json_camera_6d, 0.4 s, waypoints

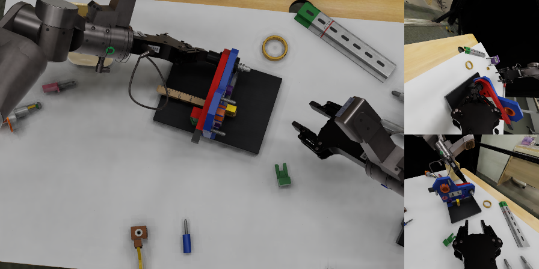R 174 -27 1027, -62 -44 65, 66 -74 12, 37. L 0 -135 1058, 87 9 49, 42 42 -81, 0. Camera 1087, 0 -20 -98
{"right": {"position": [0.174, -0.027, 1.027], "rotation": [-0.428, -0.509, -0.747, 0.662, -0.739, 0.125], "gripper": 0.037}, "left": {"position": [0.000, -0.135, 1.058], "rotation": [0.276, -0.905, -0.322, 0.418, 0.415, -0.808], "gripper": 0.000}}

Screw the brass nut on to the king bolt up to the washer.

{"right": {"position": [0.190, -0.022, 1.027], "rotation": [-0.648, -0.305, -0.697, 0.472, -0.880, -0.054], "gripper": 0.037}, "left": {"position": [0.000, -0.135, 1.058], "rotation": [0.277, -0.905, -0.323, 0.417, 0.416, -0.808], "gripper": 0.001}}
